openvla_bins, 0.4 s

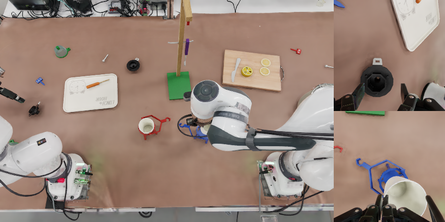R 154 61 876, 13 34 93, 98 -17 -7, 3. L -766 -53 1046, 64 49 59, 67 2 -74, 60. Camera 1045, -1 -36 -93

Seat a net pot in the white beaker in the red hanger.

128 128 128 128 128 128 0 129 128 128 128 128 128 182
